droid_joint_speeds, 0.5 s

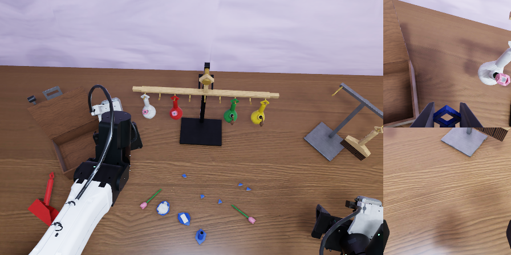R joints -18 24 28 -43 -5 -4, 203 -299 184, 76 -15 -63, -20 -98 0, 96. L joints -10 83 53 -9 -17 -18, 416 240 200, 78 18 -59, 28 -96 7, 24. Camera 66 59 849, 47 -1 -88, 1 -100 2

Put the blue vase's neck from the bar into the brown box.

[0.00, 0.00, 0.00, 0.00, 0.00, 0.00, 0.01, 0.33, 0.12, 0.19, -0.32, 0.17, 0.07, 0.81]
